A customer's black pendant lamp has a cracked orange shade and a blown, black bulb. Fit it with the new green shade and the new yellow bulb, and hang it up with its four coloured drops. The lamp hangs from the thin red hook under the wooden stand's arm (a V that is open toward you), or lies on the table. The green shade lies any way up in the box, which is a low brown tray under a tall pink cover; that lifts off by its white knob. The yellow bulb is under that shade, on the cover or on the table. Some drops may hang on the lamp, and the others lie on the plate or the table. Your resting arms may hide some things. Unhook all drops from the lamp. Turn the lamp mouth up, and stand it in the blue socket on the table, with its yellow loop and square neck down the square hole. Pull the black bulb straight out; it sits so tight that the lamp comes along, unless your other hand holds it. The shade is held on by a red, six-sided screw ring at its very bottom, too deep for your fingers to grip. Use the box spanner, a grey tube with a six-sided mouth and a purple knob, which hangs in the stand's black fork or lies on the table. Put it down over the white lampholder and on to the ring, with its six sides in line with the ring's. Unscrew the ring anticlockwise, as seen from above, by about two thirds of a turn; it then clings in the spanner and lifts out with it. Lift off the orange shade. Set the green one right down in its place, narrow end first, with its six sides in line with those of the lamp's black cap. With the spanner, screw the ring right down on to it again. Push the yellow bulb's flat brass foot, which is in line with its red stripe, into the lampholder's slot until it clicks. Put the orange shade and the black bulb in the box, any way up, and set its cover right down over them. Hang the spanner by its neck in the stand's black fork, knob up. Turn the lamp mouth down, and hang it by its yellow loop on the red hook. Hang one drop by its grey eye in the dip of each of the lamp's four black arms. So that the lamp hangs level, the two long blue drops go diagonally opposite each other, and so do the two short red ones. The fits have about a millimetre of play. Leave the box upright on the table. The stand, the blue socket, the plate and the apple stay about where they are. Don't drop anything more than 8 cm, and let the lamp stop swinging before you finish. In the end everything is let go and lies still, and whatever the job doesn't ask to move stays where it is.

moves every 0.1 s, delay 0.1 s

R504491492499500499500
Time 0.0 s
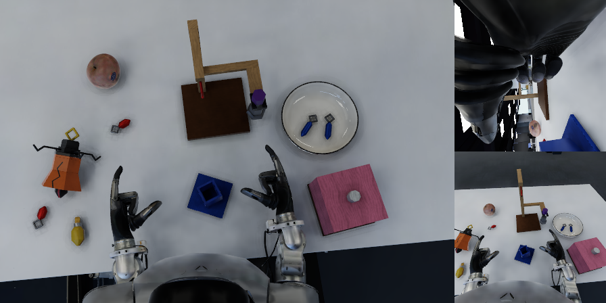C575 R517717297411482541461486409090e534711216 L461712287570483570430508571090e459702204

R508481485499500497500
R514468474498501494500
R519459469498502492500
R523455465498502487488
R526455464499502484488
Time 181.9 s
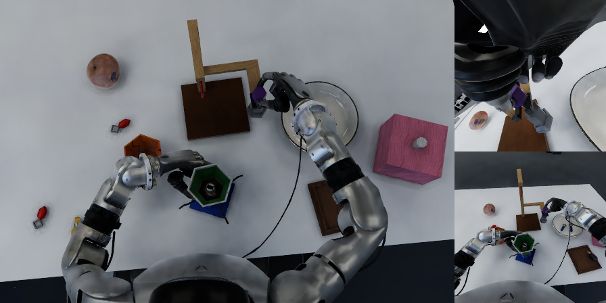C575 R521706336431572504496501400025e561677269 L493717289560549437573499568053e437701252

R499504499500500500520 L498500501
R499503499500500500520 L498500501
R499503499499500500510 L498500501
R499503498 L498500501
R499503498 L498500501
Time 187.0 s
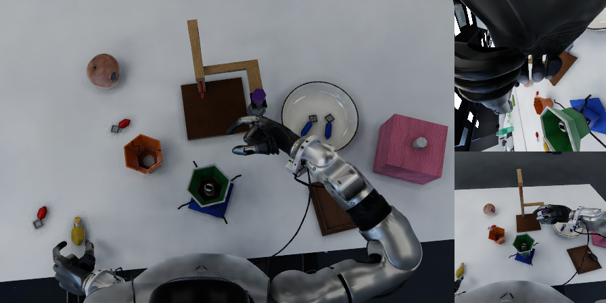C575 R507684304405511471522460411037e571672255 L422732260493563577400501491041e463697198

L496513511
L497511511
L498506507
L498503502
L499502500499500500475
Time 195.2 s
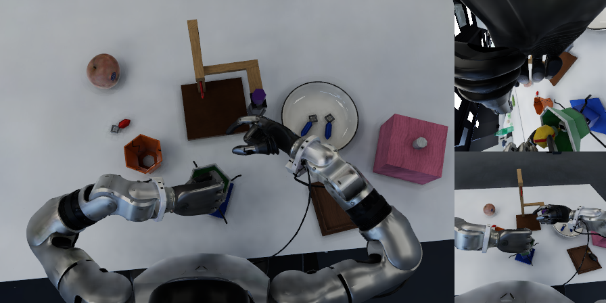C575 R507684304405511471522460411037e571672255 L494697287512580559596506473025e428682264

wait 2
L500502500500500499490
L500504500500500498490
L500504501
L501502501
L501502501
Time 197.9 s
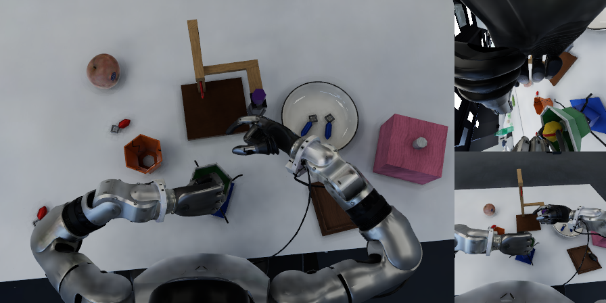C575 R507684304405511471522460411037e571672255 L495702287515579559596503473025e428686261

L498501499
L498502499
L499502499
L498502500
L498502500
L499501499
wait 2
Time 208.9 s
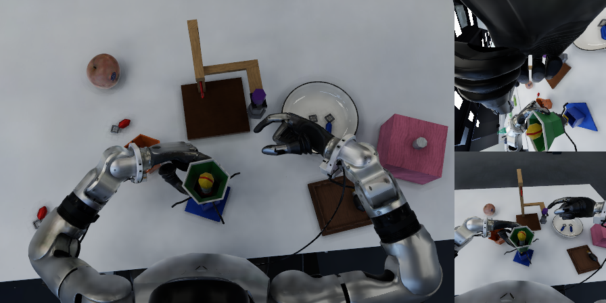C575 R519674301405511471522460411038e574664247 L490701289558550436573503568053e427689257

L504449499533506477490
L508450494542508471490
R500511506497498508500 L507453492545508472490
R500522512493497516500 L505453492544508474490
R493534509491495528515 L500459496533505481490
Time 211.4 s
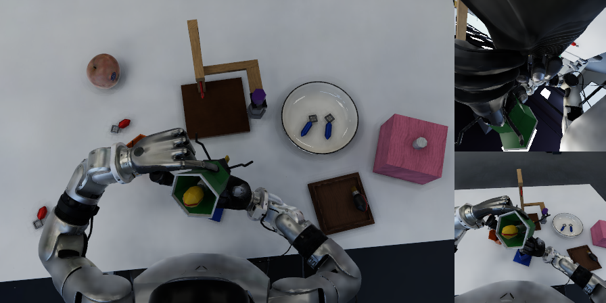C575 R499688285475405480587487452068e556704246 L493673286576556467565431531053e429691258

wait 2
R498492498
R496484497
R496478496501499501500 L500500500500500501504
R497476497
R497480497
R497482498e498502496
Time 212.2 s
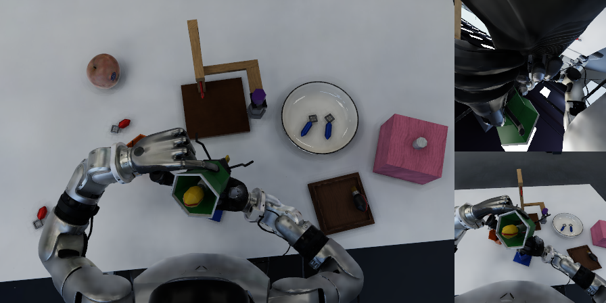C575 R497681283476405479587488452068e557703245 L493673286576556467565431531053e429691258

R499489500e497503496
R500495501
R500499500501501499473
R500500500500501499473
R500500500500501499489
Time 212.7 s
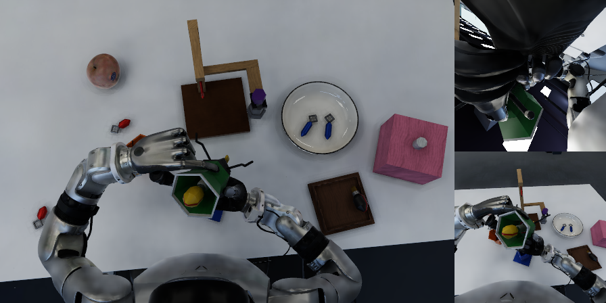C575 R496678282477405479587489452055e557704245 L493673286575557467566431531053e429691258

R500500501500500499492
R500500501500500499492
R500500501500500499492
hold
hold
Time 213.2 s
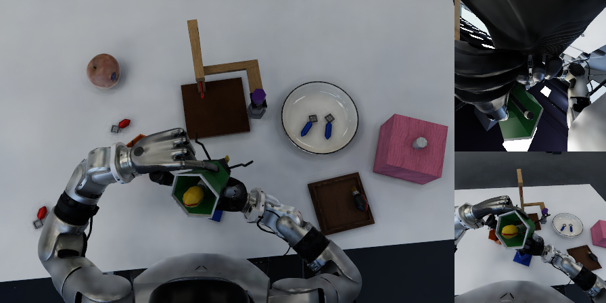C575 R496678282476405479587489452054e557704244 L493673286575557467565431531053e429691258

hold
hold
L500501501500500500523
L500501501500500500523
L500500500500500500511
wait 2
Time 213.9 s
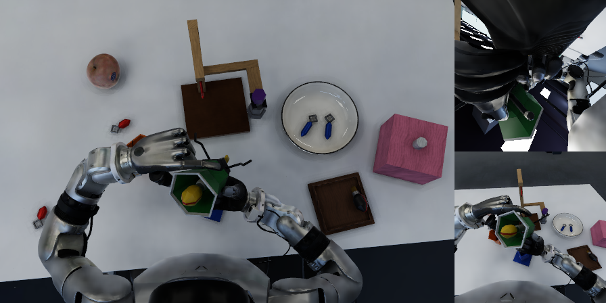C575 R496678283474406480587487452053e557704244 L493673286576557467565431530068e429690258

hold
hold
hold
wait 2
L492495504
L485490507
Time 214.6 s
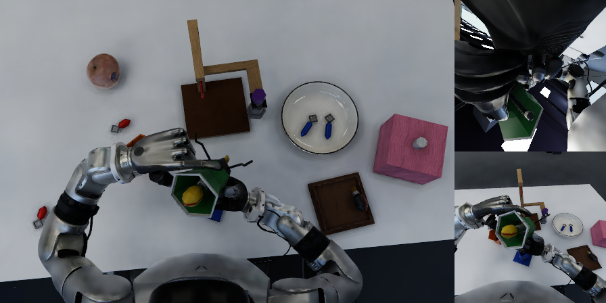C575 R496678282475405479587488452053e557704244 L492673286575557467566431531068e429690258

L480482509
L479479509
L477481509499496495500
Re495504497 L474485509497492493500
R505507501506500492490e503497500 L466493508494485489500
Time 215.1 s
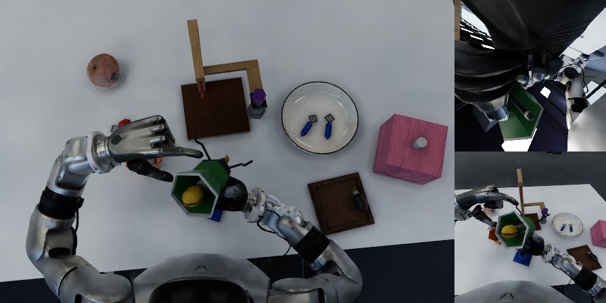C575 R496678282475405479587488452053e557703245 L484668290577556469564431534068e426686257

R510514502513499483490 L460497507493481486500
R514520506522500470490 L450503506492474481490
R516520509528501463490 L444505504493469478490
R512517516532504456490 L435509504491462476488
R508513522534507453490 L431510503490459476492
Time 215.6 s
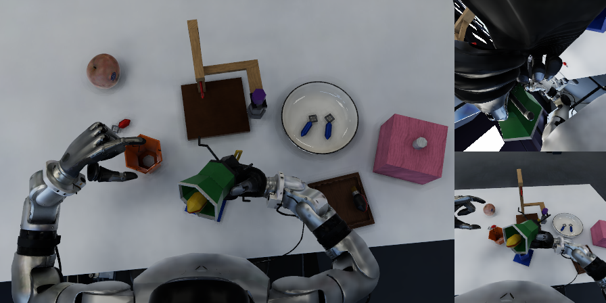C575 R501684284445431454580472447053e563695249 L462672293595530496525429566059e421690238

R503508527534508451490 L429514502487457477489
R501507528533509450490 L429516502486457478492
R499507529532509450490 L430519501485459480494
R500510530531510449490 L430522499485460481500
R500512534531511450490 L436523497487467485500
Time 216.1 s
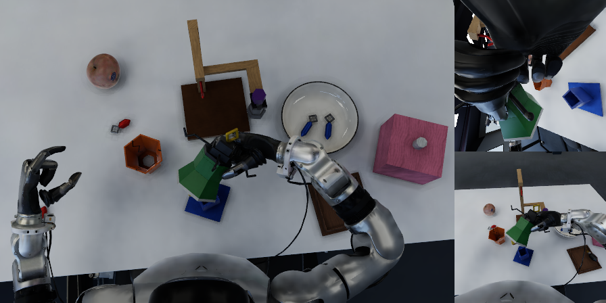C575 R500685293419506442552460424053e567679259 L433682293586505550460447575044e426692216

R501514538531512451490 L443522496490473488500
R502513540527511460490 L456518497493482493500
R505512541524511467490 L466516496495487495500
R506508538519510478490 L482508497497494498500
R506502534515509485490 L491503497499497499500
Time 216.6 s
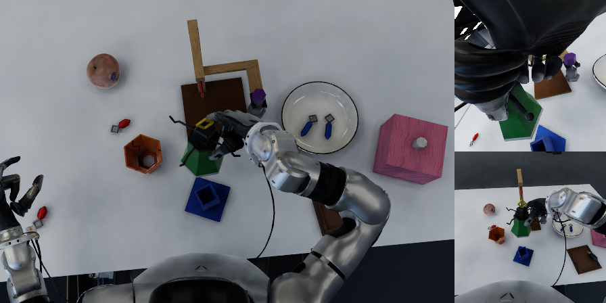C575 R496691306446578468522476405053e558665273 L410691291562501579426467559042e428693212

R506498524510507493490 L497501498
R506495516507505497490 L498500498
R505493512505504500490 L499500498
R504492511505504500490 L499500498
R503491510505504501490
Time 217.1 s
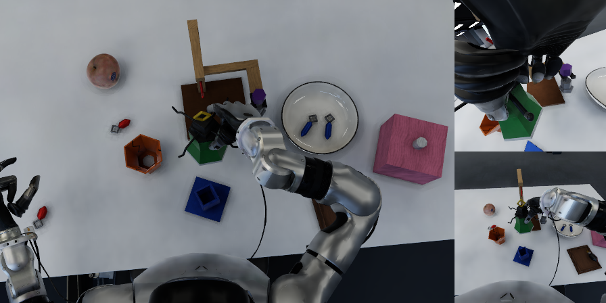C575 R497693311453585476516481403053e554664275 L409691291561501579425468558042e428693213

R503491510505503501490
R502492508504502501490
R501494505
R501497503
R501498501
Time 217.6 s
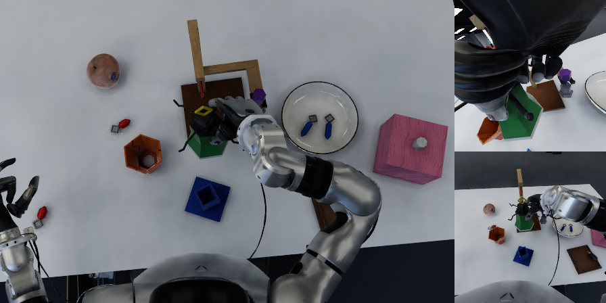C575 R498691313453586480514485402053e554663275 L409691291560501580425468557042e428693212

hold
hold
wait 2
R499500504
R499500508
R498501512
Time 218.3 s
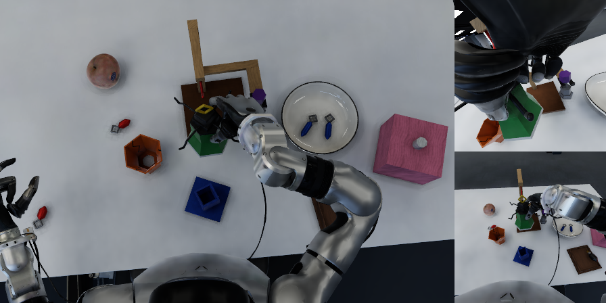C575 R498690314452586481513486402053e554663275 L409691291560501580425468557042e428693212

R497502511499499500490
R497502511500499501490
R498503511501499501490
R498505510503499500490
R498506510505499500490
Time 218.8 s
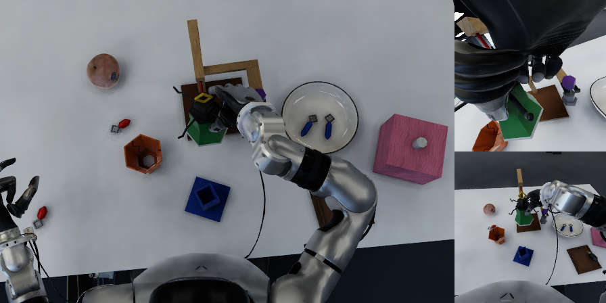C575 R497690319451585482513487402053e552663276 L409691291560501580425468557042e428693212

R498508510507499500490
R497509510507499501490
R497510508507499501490
R497511506507499501490
R498508502505499500490
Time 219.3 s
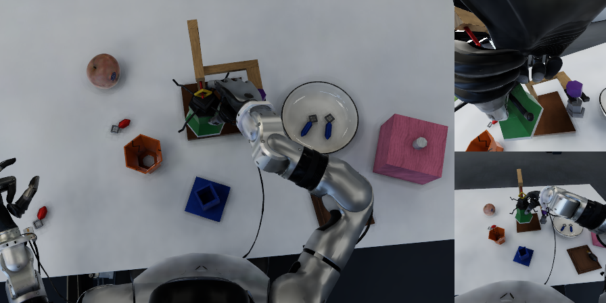C575 R497693324450586491513497401053e552666277 L409691291560501580425468558042e428693212

R497504500
R498503499
R499503499
R499503498
R498503498
R498502498
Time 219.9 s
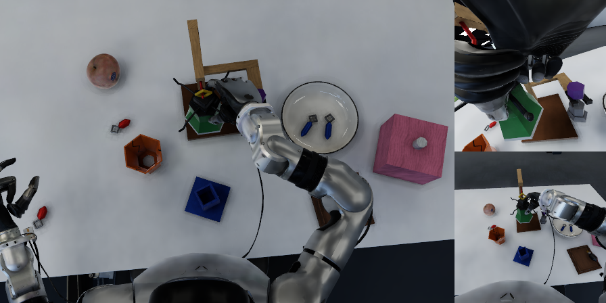C575 R497694325450586495513501401053e552668276 L409691291560501580425468558042e428693212

R499502499
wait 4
R500501500
R500502500
R500502500
hold
R500502500499500500522
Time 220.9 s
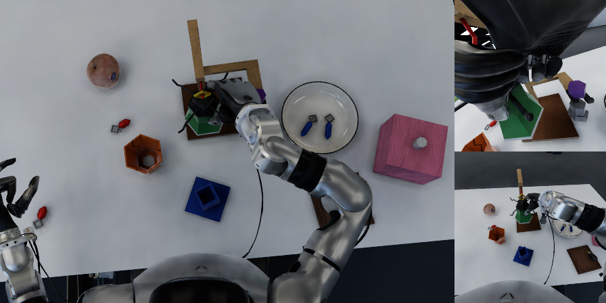C575 R496695325450586495513502401053e552668277 L409691291560501580425468558042e428693212

R500502500499500500522
R500501500499500500512
hold
hold
hold
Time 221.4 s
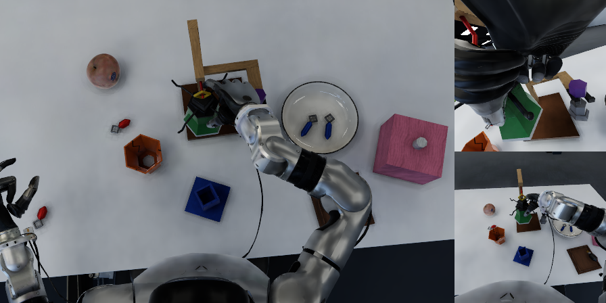C575 R496695325450586494514501401067e552668276 L409691291560501580425468558042e428693212

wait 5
R505491500
R510483501
R514476501
R514474502
R511477501502497501500
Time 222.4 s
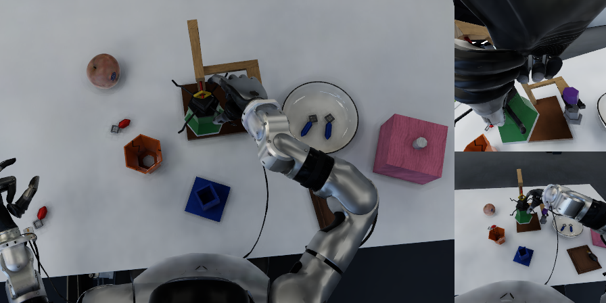C575 R500690325451587494514501401068e554665275 L409691291560501580425468558042e428693212

R509481500503494501500
R509479495503493506500
R511475492504494510500
R509476478504494514494
R506479466505494516494
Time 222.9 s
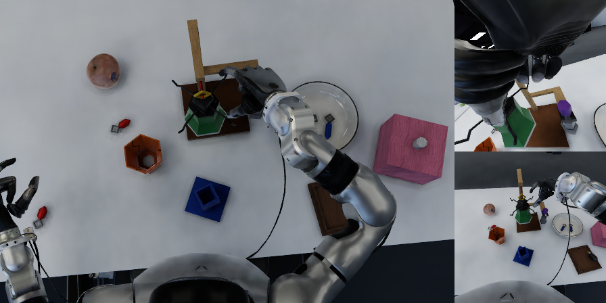C575 R506681324445583494519505402068e560662270 L409691291561501580425468558042e428693212

R502488454509490509487
R498496447513487503489
R489513444517482493484
R482527444519479488488
R472538456519480485486
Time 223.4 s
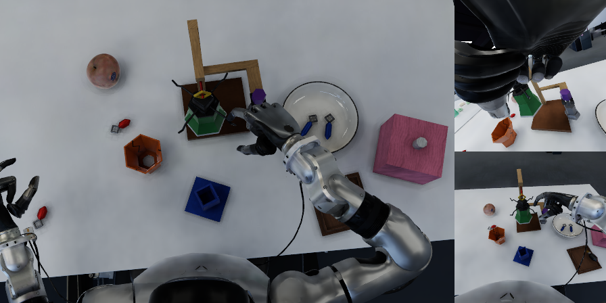C575 R508682304442582497534521408045e570664257 L409691291561501580425468558042e428693212

R467546467516484486491
R463546484512489489491
R464546495509494491494
R465542505507498493500
R467539511506500494500
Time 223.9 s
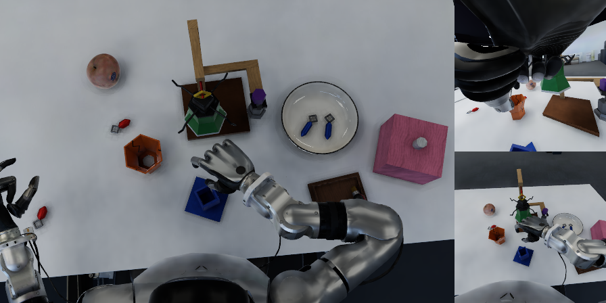C575 R490700292455590502558530425027e563674265 L409691291561501580425468558042e428693212

R469534514505501495500e464528520
R469531515504501496500e465525514
R472526515503501498500
R476523515
R479519513
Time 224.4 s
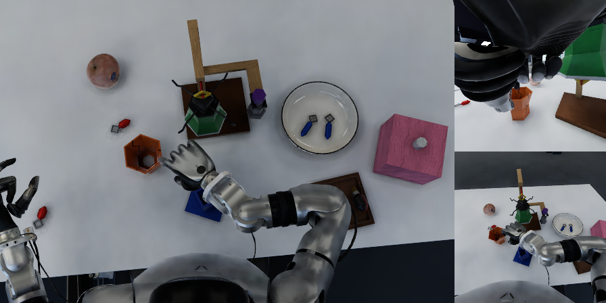C575 R474713297460591506560532427027e546686275 L409691291561501580425468558042e428693212

R480516510501500499500
R482514508
R485512507
R491507504
R497504501
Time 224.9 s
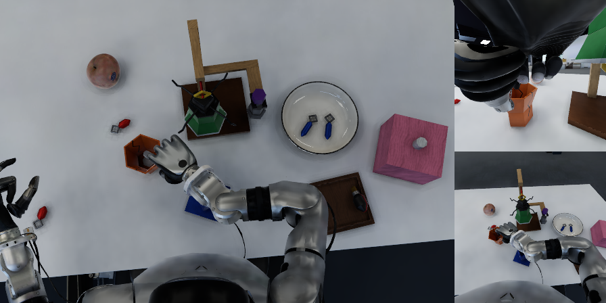C575 R466719301461592508560532427027e538689276 L409691291561501580425468558042e428693212

R499501498
R499501497
R499501497
R498501497
R499501497
R499501498
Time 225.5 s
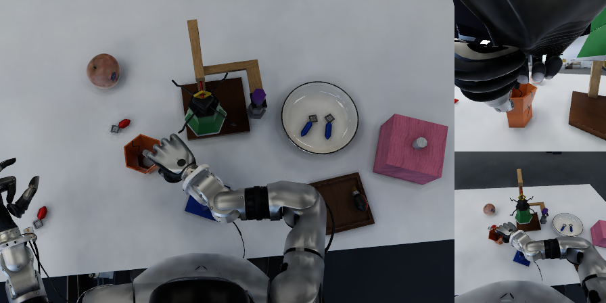C575 R466720302461592508560532427027e537689276 L409691291561501580425468558042e428693212

R499500498
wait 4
R495506500
R491513501501499500500
R491516502
R495516504
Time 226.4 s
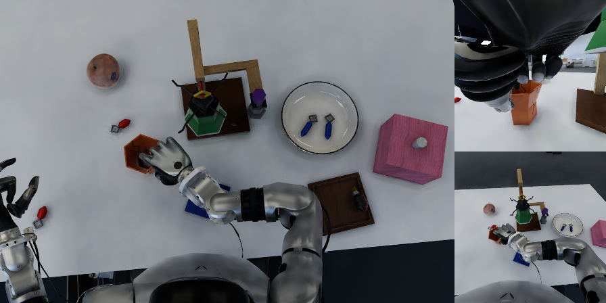C575 R463723301460591507561532427027e535691275 L409691291561501580425468558042e428693212

R498509503
R500504503
R500500502501500500475
R500500501501500500475
hold
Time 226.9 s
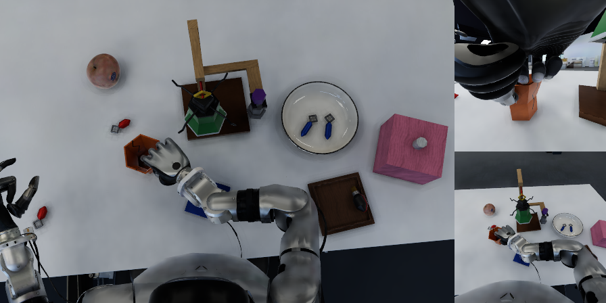C575 R463726302461592507561532427003e533692275 L409691291561501580425468558042e428693212

hold
hold
hold
R500490501
R500481500
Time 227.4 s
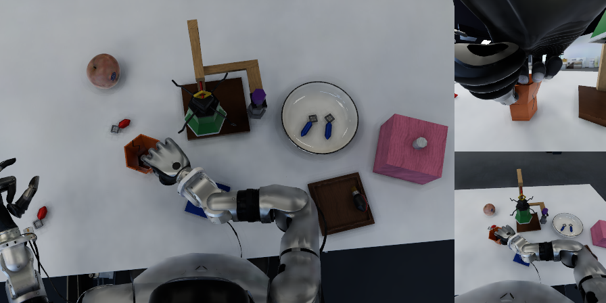C575 R463726302461592508561532428002e533692275 L409691291561501580425468558042e428693212

R499473500
R500471502
R501477501496501505500
R502482499492502510500
R509481491484504519500
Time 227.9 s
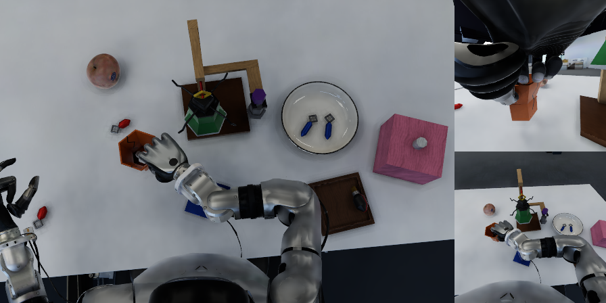C575 R462716301458591506560533427002e536689276 L409691291561501580425468558042e428693212

R514477483479505527500
R524474478476507531500
R529471475476507532500
R538471476476509529500
R542471476477509527500
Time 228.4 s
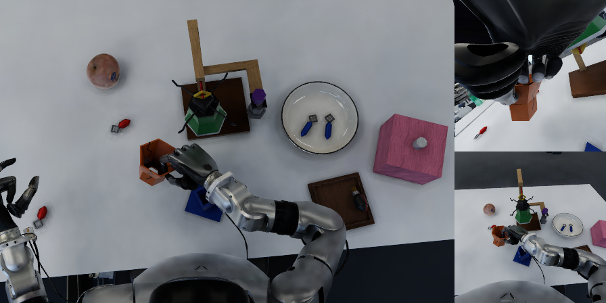C575 R474711294427567485539522410002e550696264 L409691291561501580425468558042e428693212

R547474480479511522500
R548477482481511519500e534492447
R549479485485511513500e530482449
R550482487488511509500
R550484489493511504500
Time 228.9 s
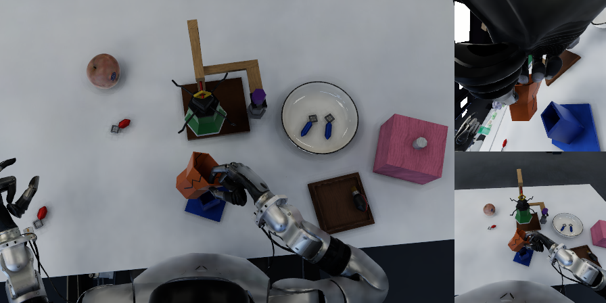C575 R497705287410542486515498401002e566694241 L409691291561501580425468558042e428693212

R550485491495512502500
R547486494499511498500
R545487496502510496500
R554489497507512490500
R565491498509515484500e489477457
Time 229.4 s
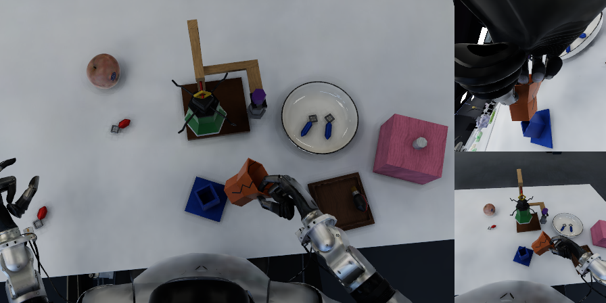C575 R521704282410544501493489401002e573677221 L409691291561501580425468558042e428693212

R574495499514517474500e484485459
R576497500517516468500
R574503496516515460500
R571509491513515456500
R552517484506511458500
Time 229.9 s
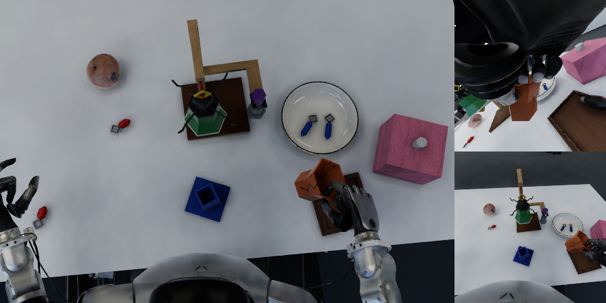C575 R554704281442573535468519407002e566672204 L409691291561501580425468558042e428693212

R533522478500507463500
R513525483495503473500
R502525490494501481500
R499517495496500491500
R499510496497500496500e499503499
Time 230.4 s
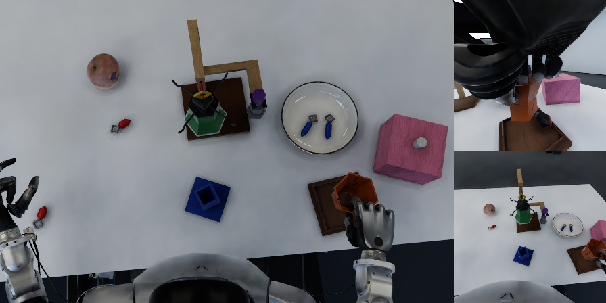C575 R565712276483590540472535410002e563672199 L409691291561501580425468558042e428693212

R499505496
R499504496
R499504496497500501500
R499503496
R499503497
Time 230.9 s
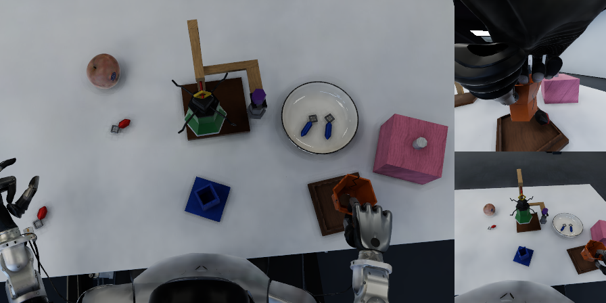C575 R565713276486591539474535410002e562673199 L409691291561501580425468558042e428693212

R499501499
hold
hold
hold
hold
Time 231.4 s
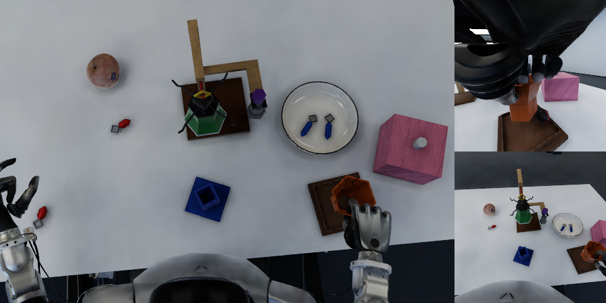C575 R565714275485591538473533410002e562673199 L409691291561501580425468558042e428693212

R497504500
R495508500
R496516500
R499520500
R501523499
R500523499
